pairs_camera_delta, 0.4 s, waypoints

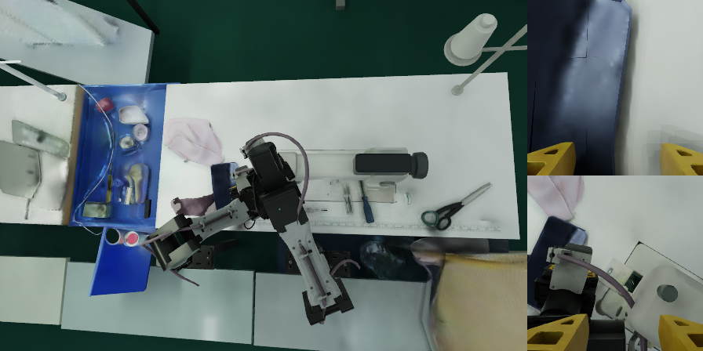R 3 -22 864, -17 -30 94, 85 -52 -1, 36. L -72 39 1154, -24 -35 90, 94 -32 13, 43. Camera 1151, -14 -14 -98

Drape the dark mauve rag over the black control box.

R: position x=+0 y=+0 z=+0 rotation rx=-0.1 ry=+0.0 rz=+0.0 grip=-1 | L: position x=-9 y=+2 z=+17 rotation rx=-0.8 ry=-1.1 rz=+0.2 grip=+1
